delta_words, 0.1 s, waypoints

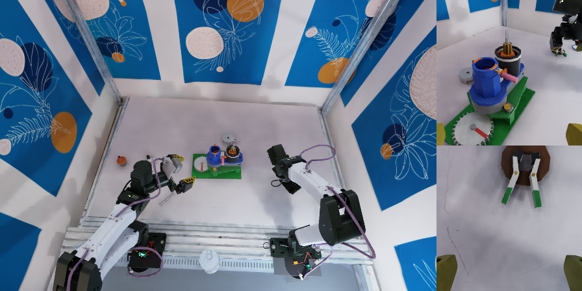R 332 912 427, 40 88 27, 53 2 -85, 79. L -102 790 403, 82 24 52, 54 0 -84, 88. Camera 991, 2 84 55, 100 -3 0

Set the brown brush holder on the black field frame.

R right 22 down 11 away 6 cw 2 tipright 1 open 6 L down 1 tipaway 0 open 1
